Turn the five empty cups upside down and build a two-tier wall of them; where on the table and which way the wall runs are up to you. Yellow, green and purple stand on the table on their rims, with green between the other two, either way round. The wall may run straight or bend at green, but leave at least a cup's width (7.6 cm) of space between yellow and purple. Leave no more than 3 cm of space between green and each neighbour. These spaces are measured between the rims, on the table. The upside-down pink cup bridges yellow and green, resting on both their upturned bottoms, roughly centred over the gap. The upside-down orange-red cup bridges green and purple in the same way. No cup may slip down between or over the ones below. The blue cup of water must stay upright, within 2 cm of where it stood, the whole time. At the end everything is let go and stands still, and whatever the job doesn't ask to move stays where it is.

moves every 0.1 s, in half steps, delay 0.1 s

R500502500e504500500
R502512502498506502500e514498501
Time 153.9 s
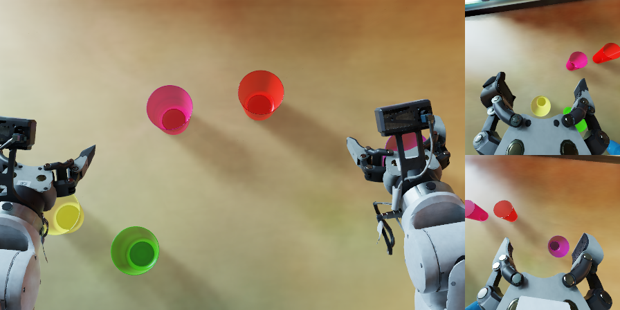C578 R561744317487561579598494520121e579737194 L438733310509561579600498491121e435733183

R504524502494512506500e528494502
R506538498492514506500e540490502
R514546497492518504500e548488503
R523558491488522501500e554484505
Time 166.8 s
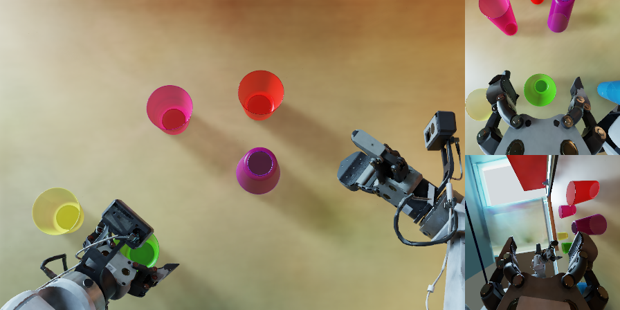C578 R542746309420513559505599485108e581736192 L473763274547572551576496435107e398713172

L469506476
L486504491
hold
hold
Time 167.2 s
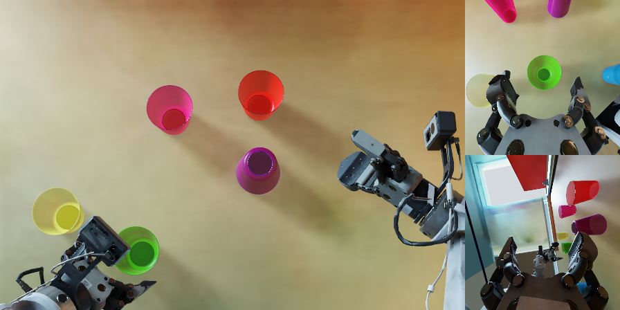C578 R542746309420513559505599485108e581736192 L467765269548573549574495433107e393706168

hold
L504510504
L508524506
L510534509
L512534509
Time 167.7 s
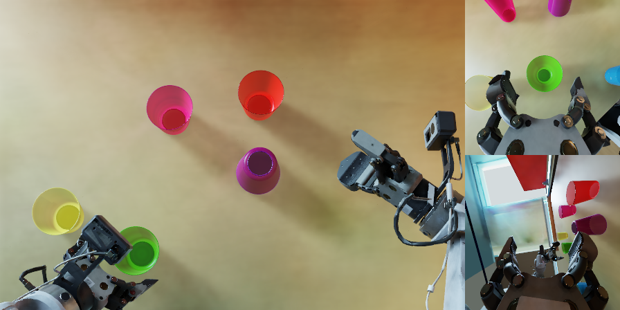C578 R542746309420513559505599485108e581736192 L467768270548573549574496433107e394708168

L512532509
L510528507
L508520506
L506514504
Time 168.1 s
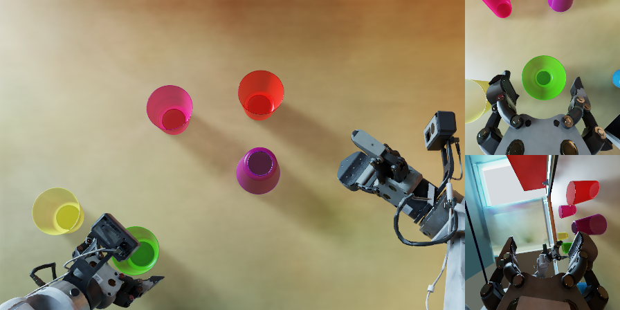C578 R542746309420513559505599485108e581736192 L469773271548573549574496433107e397711169

L504506502
hold
hold
hold
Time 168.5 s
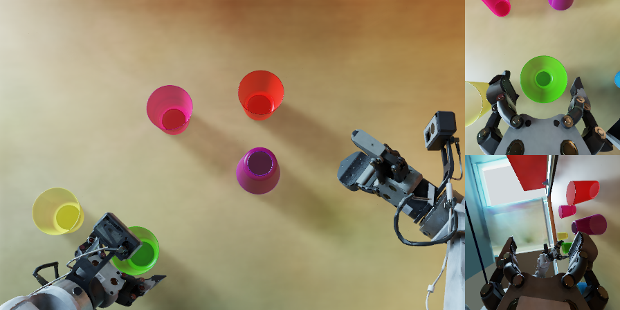C578 R542746309420513559505599485108e581736192 L469775272548573549574495433107e398712170

R500500500500500500476 L502500502500500500460
R500498500500500500476 L500500502500500500460
R500498500500500500484 L500500500500500500460
L500502500500500500460
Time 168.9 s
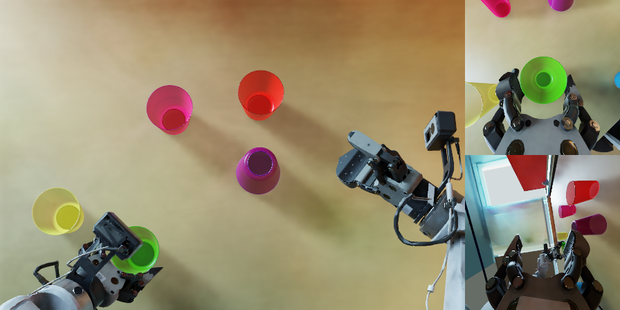C578 R542746309420513559505599485086e581736192 L470775272549573549574496433082e398712170

L500502500500500500460
L500502498500500500460
L502474500495494490490
L504448504489488477490
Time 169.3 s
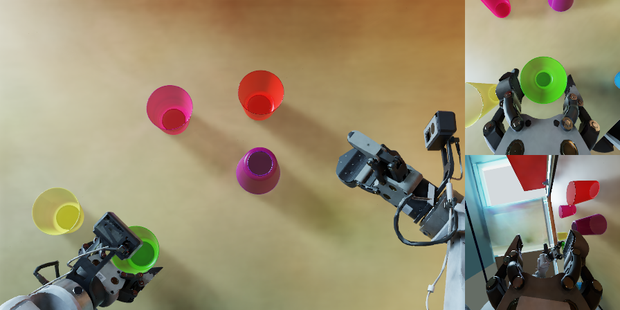C578 R542746309420513559505599485085e581736192 L470774272549572548574494434082e398713170

L515438525486482463490
L526446539483476453490
L533454552481472449490
L535458556481472449490
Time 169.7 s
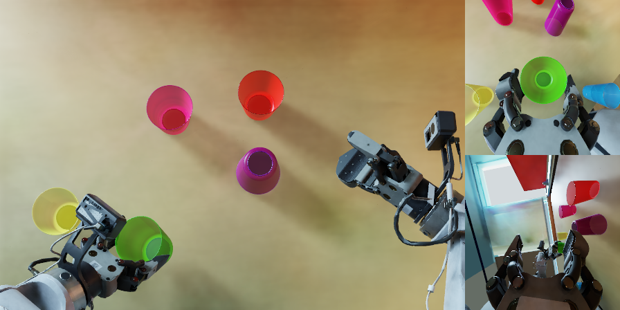C578 R542746309420513559505599485085e581736192 L473763277562563547577465447082e401715170

L535460556481474447490
L535460556481474447490
L535460556479472449490
L537458556479474449490
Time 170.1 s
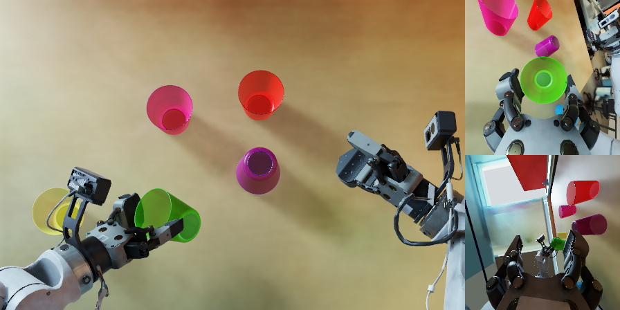C578 R542746309420513559505599485085e581736192 L479755290573543553563427472082e413724174

L537458554479474447490
L535460554479472447490e579534514
R472500498 L535460554479472447490e585530513
R444500495 L537458554479474447490
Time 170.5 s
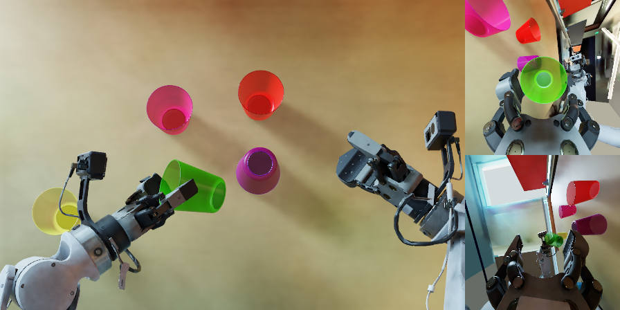C578 R541746309420513559506599486085e580736192 L483749299575526560538408492082e425729177

R400500488 L535460552481474449490
R377502487 L533462550481474451490
R370498489 L524472537486480463490
R378498491 L516478529491486473490
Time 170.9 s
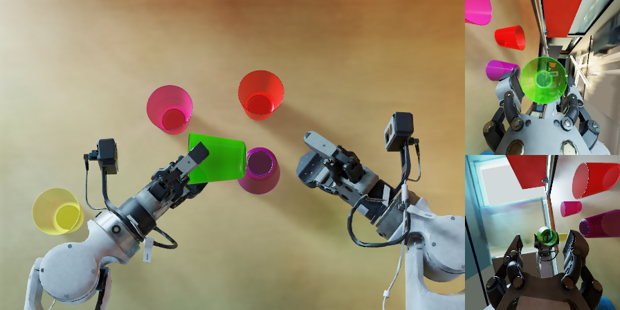C578 R524746308421514559506599486085e573737190 L489744308570510571504401510082e440733180

R406498497 L505488516495494486490
R428496500 L500494506
R448498503 L496498502
R452500503 L496498502
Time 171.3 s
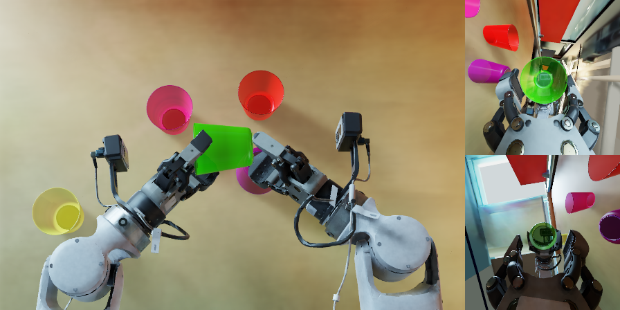C578 R507746308420513559506599486085e565738190 L490742311568506573495401513082e444733181

R470500502 L496498502
R484500499
R494500500
R496502500
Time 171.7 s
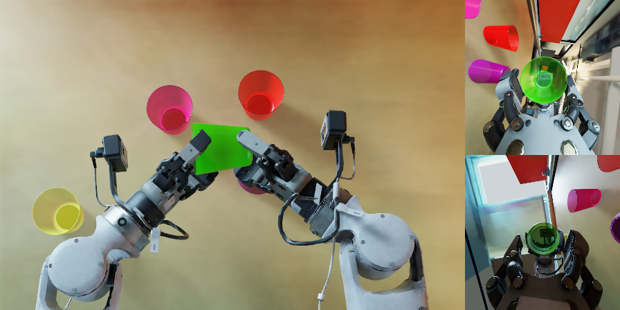C578 R503746308420513559506599486085e563738191 L490742311568506573495401513082e444733181

R496502500
R496500500
R496500500
hold
hold
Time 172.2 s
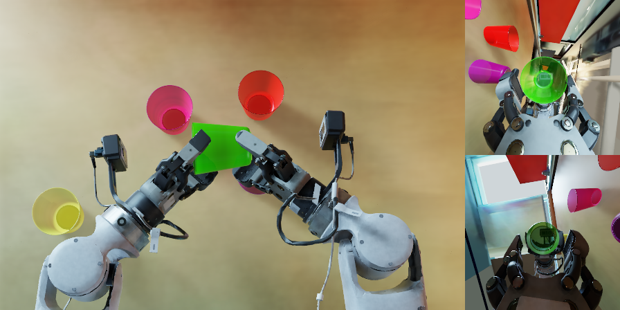C578 R502746308420513559505599485085e563738191 L489742311568506573495401513082e444733181

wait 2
R500500500500500500460
R500500500500500500460
R500500500500500500460
R500500498500500500463
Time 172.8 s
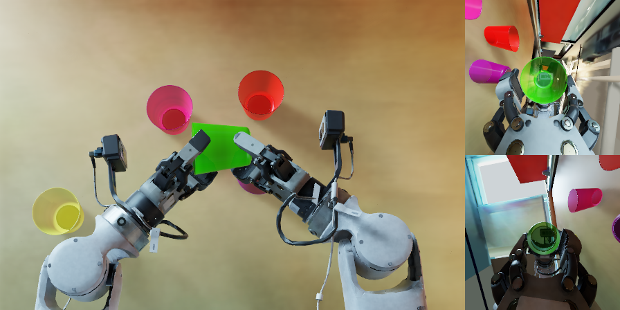C578 R502746308420513559505599486063e563738191 L489742311568506573495401513082e444733181

R500500498500500500463
R500500500500500500463
L502500500500500500527
L502500500500500500527
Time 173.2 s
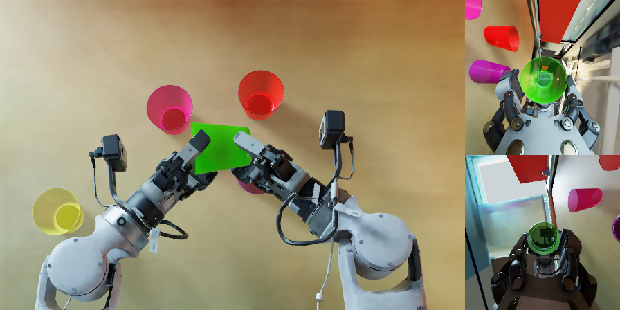C578 R502745308420513559505599486063e563738191 L489742311568506573495401513082e444733181

R530502502505496490490 L474500493501500512524
R560502503511490479490 L449502483501502524508
R604500510520484463490 L415502471500502542500
R627498513527480453490 L398500466499502552500
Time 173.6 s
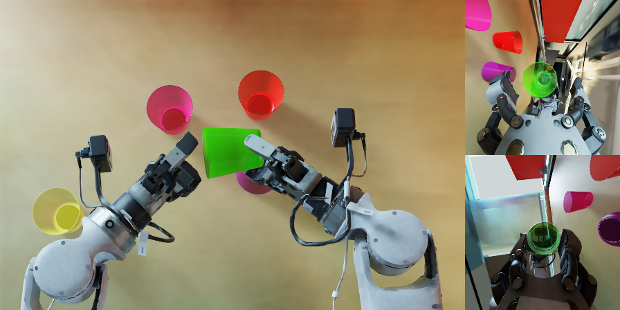C578 R509746308418518555515598490063e570738193 L483741309568513573506401512107e438732179

R623498515529480450490 L396494464501504556500
R608500512529480448490 L404494465501504558500
R572500508529478450490 L416490467501504558500
R550502507529476450490 L424488468501504558500e431470488
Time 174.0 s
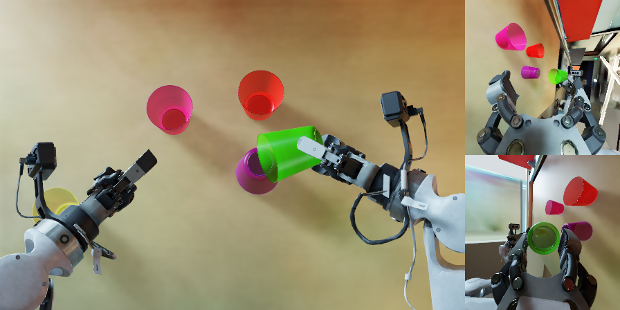C578 R531747310420536548547587513063e589734200 L465739302559539571544411512107e422728175

R520502503527476449490 L430498468501504556500e437466488
R508504500527476449490 L432508468501504556500
R498502498529474450490 L432532468499504558500
R498504498527476449490 L434546468499506558500
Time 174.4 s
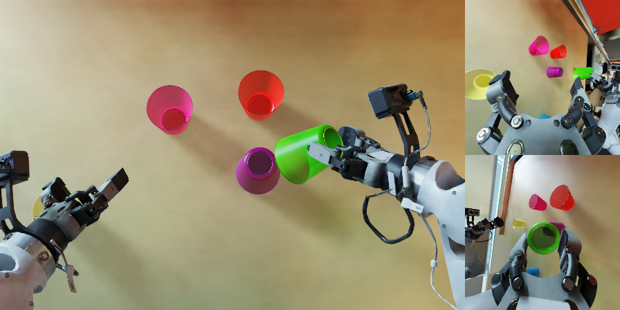C578 R535748310429554544570561537063e599730206 L452738297540559570576436510107e408721172

R498502498527476451490 L436570464497506556500
R498502498527474451490 L436584464499504556500
R498522500527474451490 L440594465497504554500
R498540500527476451490 L444596465495504550500
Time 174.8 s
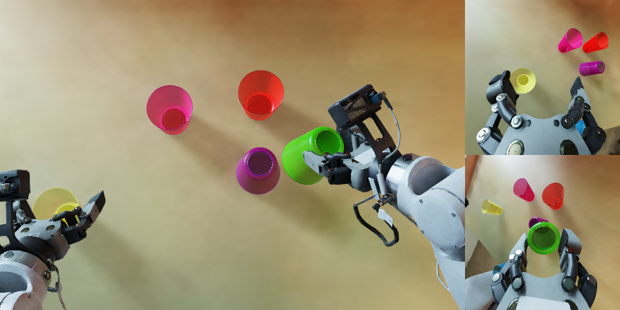C578 R535749311443569545577526558063e604726212 L440751291516570570596472507107e399713170

R498580498520480461490 L457574474496504538500e496492492
R496606496516484471490 L471554478497502526500e502500492
R500600494507492482490 L485528487497500512500
R499574490500496492490 L494514492
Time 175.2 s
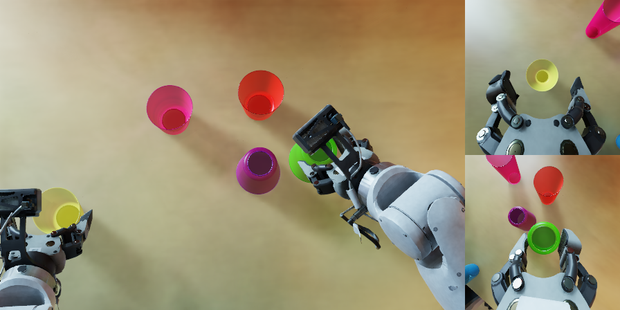C578 R535767311456575549572496569063e605725213 L433764287500573569600496505107e397711169

R500534498 L496504498
R500514498 L498504498
L498504498
L498504498
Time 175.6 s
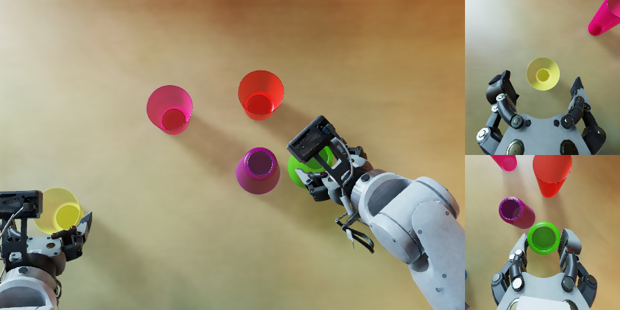C578 R535771311457576549572496570063e605726212 L433764287500573569600496505107e397711169

L498502498
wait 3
R500508500 L500514504
R500516500 L500528508
R500522498 L499536512
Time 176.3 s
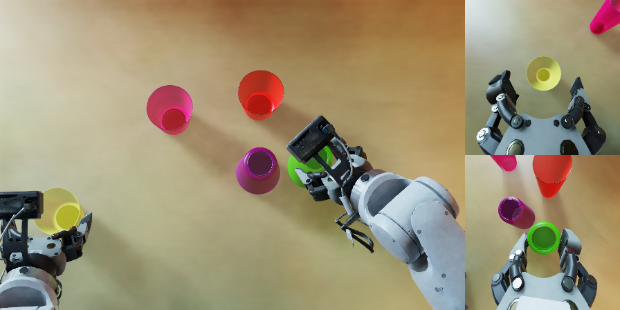C578 R535772311457576549572495570062e604726212 L433766287499573568600496505107e397711169

R500524498 L499534512
R500522498 L499530512
R500520498 L501528512
R500516498 L501520510
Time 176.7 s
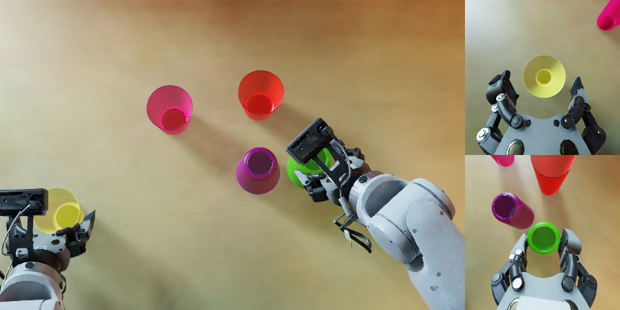C578 R535776311457576549572495570062e604726211 L433773289499573568600496505107e400714171

R500512498 L502514506
R500506498 L500504506
R500504498
hold
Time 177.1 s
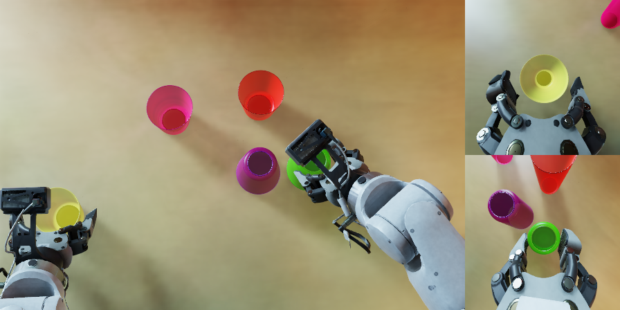C578 R535777311457576549572495570062e603726211 L433775290499573568600496505107e401715171

hold
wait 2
R500502498500500500523 L500500500502500498460
R500500498500500500523 L500500500502500498460
R500500498500500500520 L498502498500500500460
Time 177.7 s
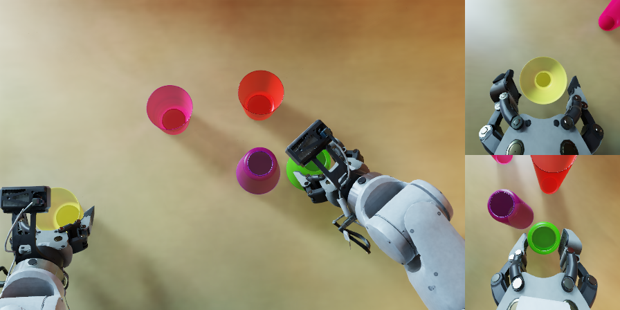C578 R535778311457576549572496570080e603726211 L433775290500572569600496505081e401715171

R500498500500500500505 L500500498500500500460
L500500498500500500460
L500500500500500500460
L504478500499498488490
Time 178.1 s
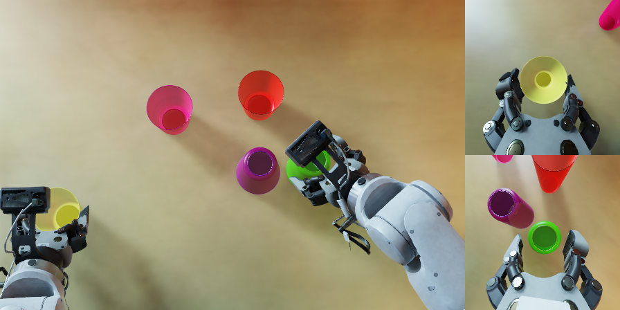C578 R535778311457576549571496570084e603726211 L433775290500572569600496505081e401715171

L508454500499498476490
R504472496493506512500 L531440514502498462490
R508444492489510521500 L553444523503496452490
R512414493484516533500 L570450530503494446490
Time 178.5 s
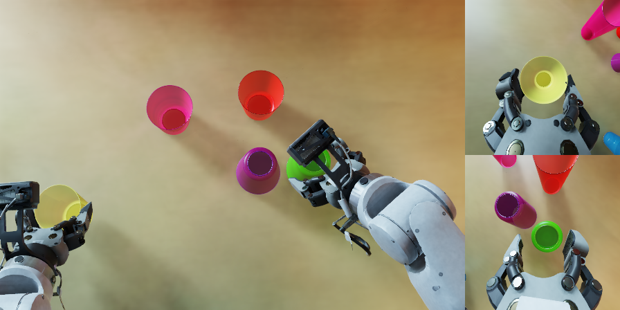C578 R534773309452574547574505567084e604726210 L439766291518571568595470507081e402716170

R511404489480520541500 L576454534501494446490
R500414494477524545500 L580456534501496444490
R490432495475524545500 L578456536503496444490
R472454496475522547500 L578458534501494444490
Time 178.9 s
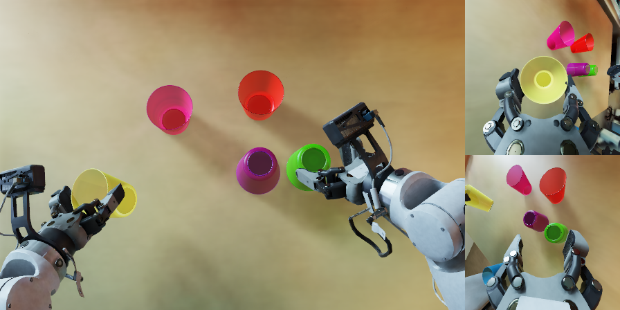C578 R535758307439566544577534554084e605726207 L452759296539561569579439509081e410721171

R462468502475522547500 L580458534501494444490e573540516
R456478502473524549500 L580458534501496444490e577536518
R456480504473524549500 L578458534501494444490
R456482502473524549500 L578458534501494444490
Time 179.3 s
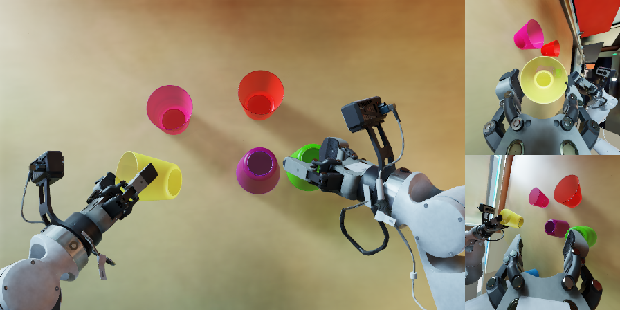C578 R527752307426551544566567534084e596731203 L466751302558541570549413511081e424728174

R456482504475524549500 L580460534501494444490
R454480501475524551500 L576462532501496448490
R454482501473524551500 L575464528501496450490
R450484503473524547500 L555472521500496462490
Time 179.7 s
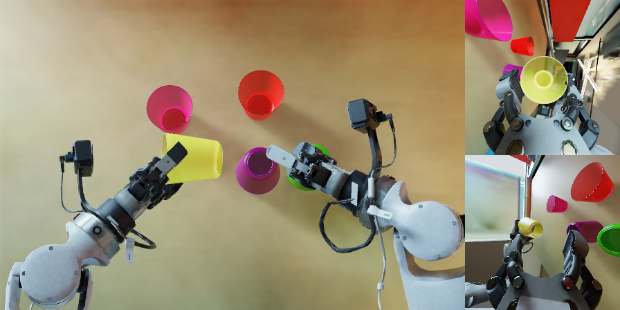C578 R516747307419530550539592507084e582736197 L482744309568514572508401511081e438732178

R446486505473522545500 L539482516499498474490
R444492505480518539500 L517488511501500488490
R444498505484514529500 L508494504
R448502503487510521500
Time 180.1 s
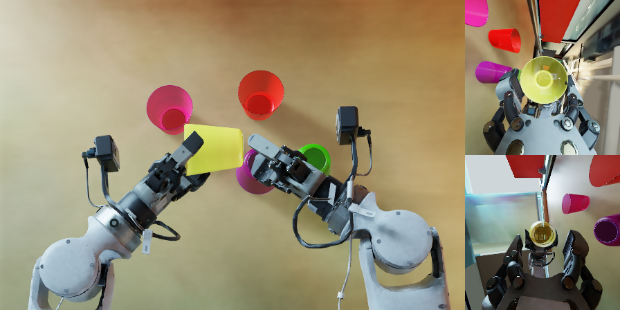C578 R507746308419518556516598491084e570738193 L487743311568506573497401512081e444733180

R452500503489506519500
R472502500493504512500
R488502499
hold
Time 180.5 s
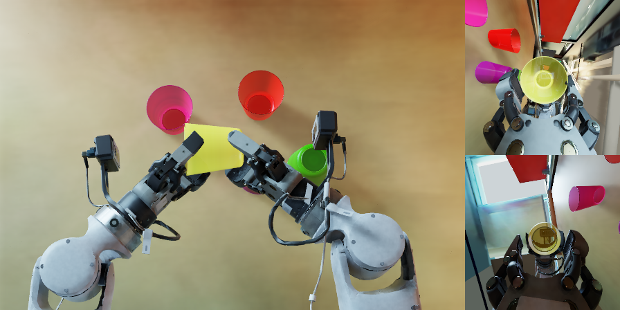C578 R500746308420513559505599485084e562738192 L487742311568506573496401512081e444733180

hold
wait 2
R500500500500500500460
R500500500500500500460
R500500500500500500460
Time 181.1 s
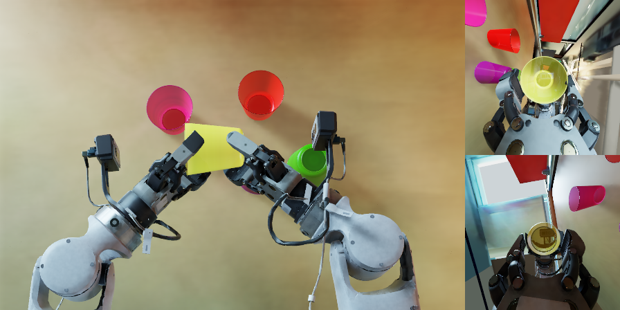C578 R499746308420513559505599485063e562738191 L487742311568506573496401512081e444733180

R500500500500500500463
R500500500500500500463
R500500500500500500463
R528500502507496488490 L500500500500500500527
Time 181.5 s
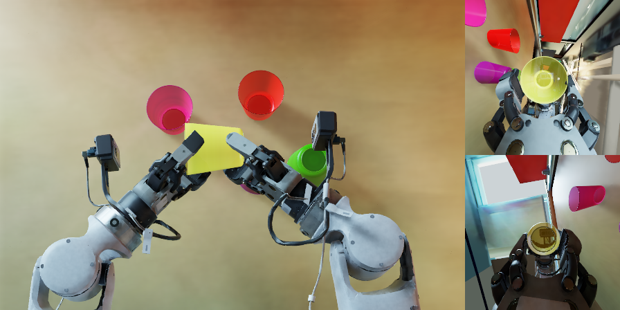C578 R499746308420513559505599485063e563738192 L487742311568506573496401512081e444733180

R556500503511490477490 L500500500500500500527
R580500508518486459490 L476500497503502512524
R586494511523484449490 L457498490507506524507
R586488511525482443490 L472492504512512539500
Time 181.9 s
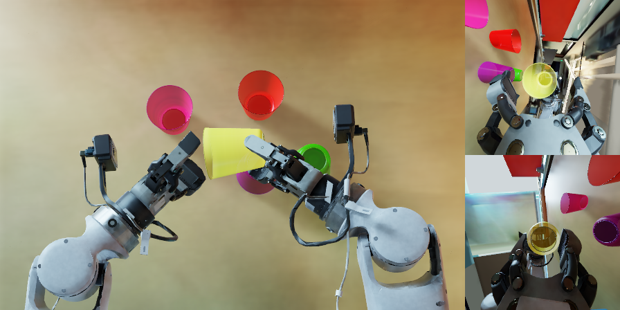C578 R509746308419524554524597494063e573737195 L485742310569509572502401510107e441733181

R584488511525480443490 L503490520513518549500
R582486511527480445490 L532482534515520553500
R582486511527482445490 L540480540517520553500
R582486511525482443490 L546486541517522553500
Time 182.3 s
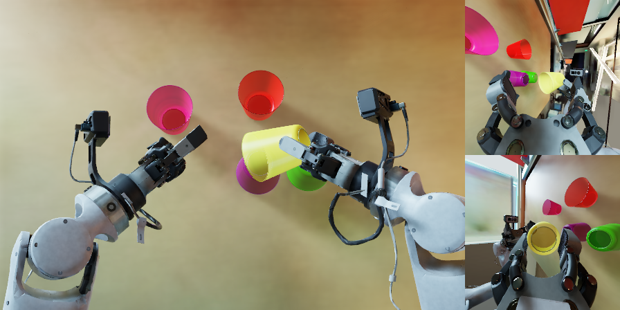C578 R525744309425545549558580515063e591733202 L487740315570527566536407500107e432732190

R582486511525480443490 L544494540517520555500
R580486508525480443490 L544510540515520555500
R580488508525480443490 L546520539515522555500
R578494508525480445490 L544538540515520555500
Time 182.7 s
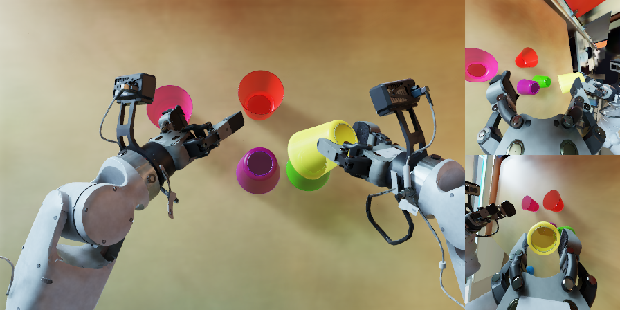C578 R541742311440563549580548536063e606725208 L497739323564547560568428484107e427729208

R578502508523480445490 L544548540515520555500e520476577
R564550504521482449490 L544564538513520555500
R552592505519484455490 L544568538513520553500
R528628494510490468490 L540572536513520553500
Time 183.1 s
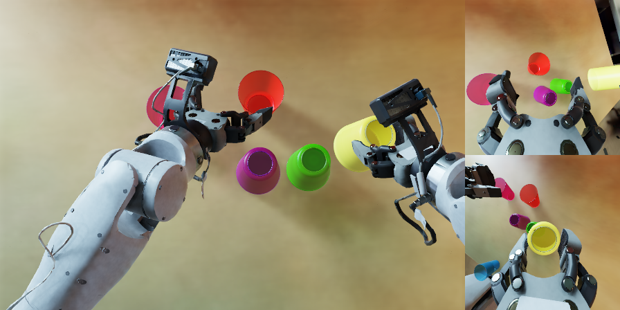C578 R555746314458573555585509553063e615718209 L507750331550563559586462467107e431724223

R512634493503494482490 L540570536513520551500
R501608490501496490490 L533554526510514539500
R500578494500498494490 L523538517507510526500
R498536498 L510518509503504512500
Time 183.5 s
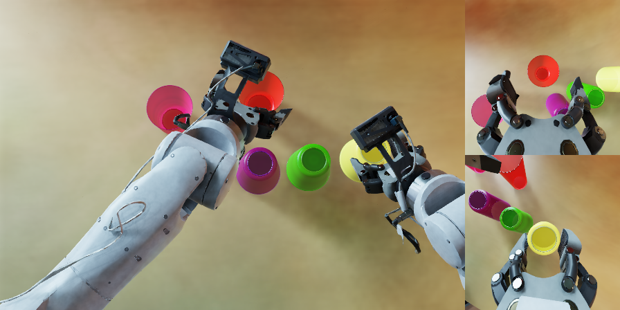C578 R557768313465575556582496557063e614719205 L516763336536572559589492456107e438720233

R500514498 L504506502
hold
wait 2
R500506502 L502514504
R500516502 L504528508
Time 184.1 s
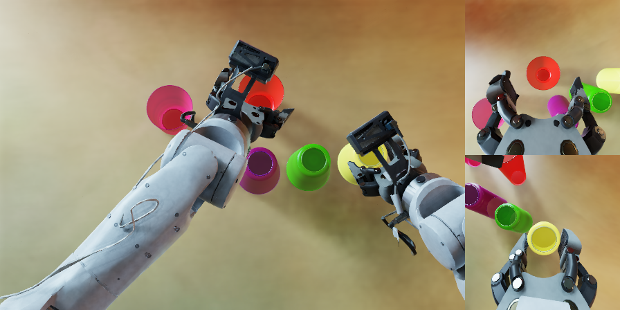C578 R557771313466575556582495557063e613720205 L517765337534572560589496455107e441719235

R500522500 L504538508
R500524500 L504538508
R500522500 L504534506
R498520498 L504530506
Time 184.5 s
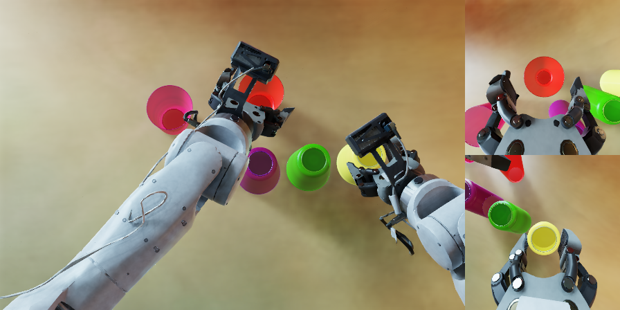C578 R557775313466575556582495557063e612721205 L517771339534572560589496455107e444718235

R498514500 L504522504
R500510500 L504516502
R500506500 L504508502
L502502500
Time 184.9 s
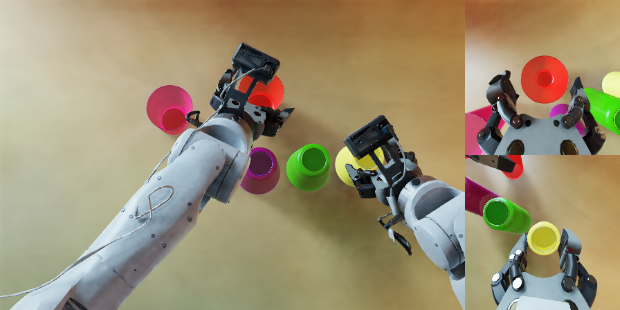C578 R557777313466575556582495557063e611722205 L518775340534573560589496455107e446718236

hold
hold
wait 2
R500502498498500500523 L500500498500500500460
R500502498498500500523 L500500498500500500460
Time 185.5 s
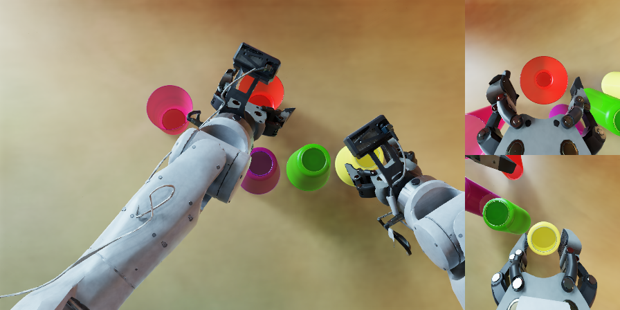C578 R557778313466575556582495557063e611722205 L518775340534573560589496455102e446718236

R500500500498500500520 L500502498500500500460
R500496502 L500502500500500500460
R500496502 L500502500500500500460
L500502500500500500460
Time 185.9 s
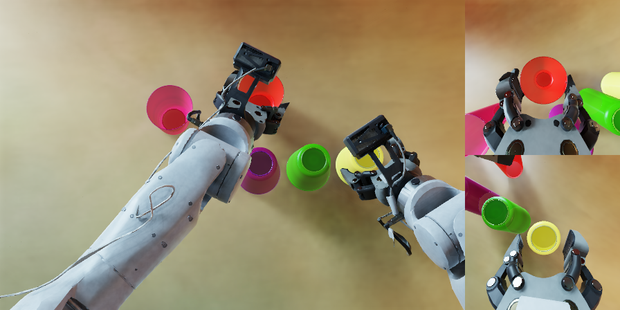C578 R557778313466576555582496557084e611722205 L518775340534572560589496455081e446718236

L500474498497496488490
L500444498493492478490
R504470496495504510500 L498410500490486461490
R507442490491508522500 L498392496489484449490
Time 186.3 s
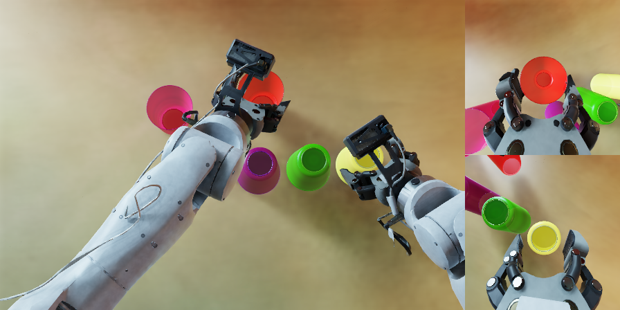C578 R557777313465576555582498556084e612721205 L518768339540571558589484458081e443719234

R509416488488514533500 L493406486487480445490
R507406482482518543500 L489426477487480445490
R497414486479518547500 L488454463485480445490
R488430491479520547500 L484470459485480445490
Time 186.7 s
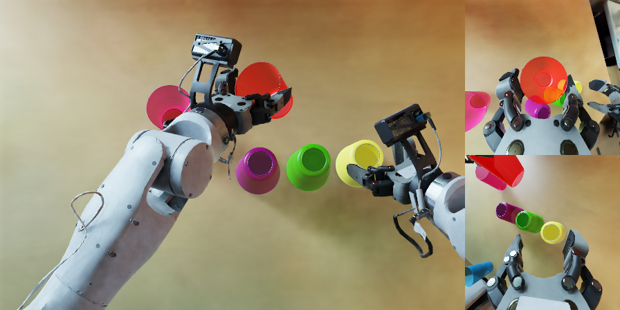C578 R556759309448569550584531545084e613721202 L515749335559556558578443475081e439725224

R470454494479520549500 L482480455485480445490
R456466496479520551500 L482480455485478445490e525534407
R452478495477520551500 L485480453485478443490e535528406
R452480497477518551500 L487480453485480443490
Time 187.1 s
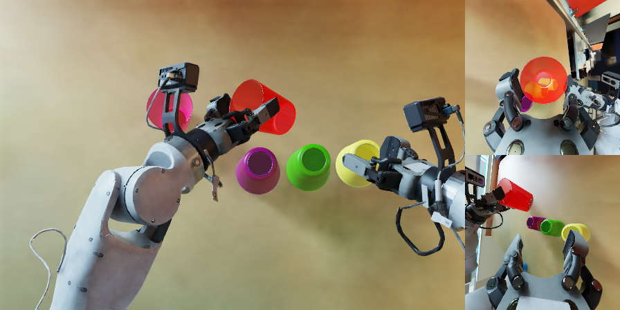C578 R550752308434557549574561529084e608724199 L510746328568539561557418490081e441731210

R450480497477518551500 L480482455485480445490
R450480497477520551500 L480480455485478445490
R446480499477520553500 L482482455485480447490
R440482501477520553500 L484484457485482449490
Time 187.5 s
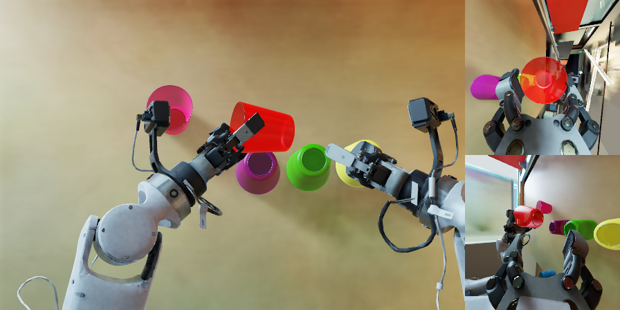C578 R539748307423539550550586509084e598731196 L506743318571518568521402504081e448734193

R430490504479518547500 L486488469488484463490
R422494504481516545500 L489492479493488476490
R426500502484512535500 L492492492499494488490
R436502502486508527500 L494498500
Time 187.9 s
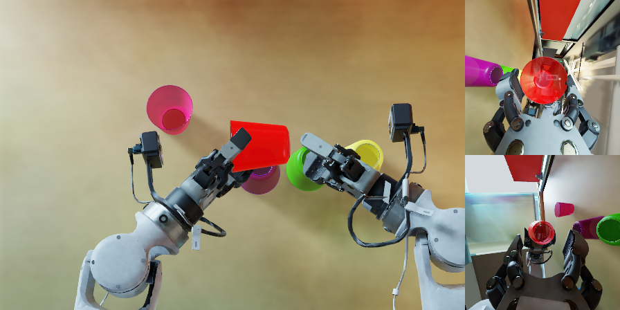C578 R526745308420521556520598493084e584736193 L503743312568507573497401512081e454733183

R448502503491506522500 L496496504
R454502503491506518500 L498496502e484502503
R472502502495504510500 L498496502e484502503
R486500499
